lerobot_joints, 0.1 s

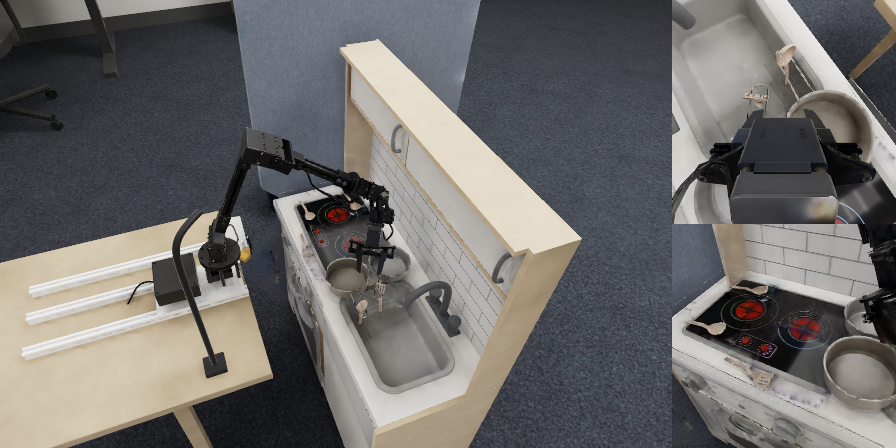R joints -10 24 9 -33 74 123, 304 -139 70, -30 -50 -81, -86 50 2, 39. Camera 11 -735 864, 24 67 -71, 94 -34 0
{"j1.pos": -10.1, "j2.pos": 23.8, "j3.pos": 8.7, "j4.pos": -32.6, "j5.pos": 74.4, "j6.pos": 123.3, "grip.pos": 70}

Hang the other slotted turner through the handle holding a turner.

{"j1.pos": -11.1, "j2.pos": 18.0, "j3.pos": 14.7, "j4.pos": -25.0, "j5.pos": 69.8, "j6.pos": 116.1, "grip.pos": 72}
